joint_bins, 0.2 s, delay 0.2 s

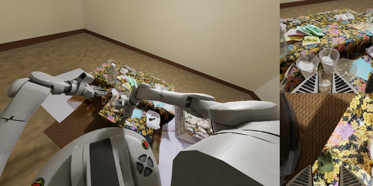R joints -14 -56 -65 -115 11 -63 44, 402 -172 61, 6 19 -98, 96 -27 1, 48. L joints 35 18 21 -108 9 48 -59, 540 -69 252, 32 -75 -58, -92 -39 0, 22. Base. Head -26 48. Camera 45 -1 767, 59 -43 -68, -37 -90 24

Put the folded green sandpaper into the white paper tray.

129 131 123 136 123 138 128 105 128 128 128 128 128 128 128 51 128 128 128 128 128
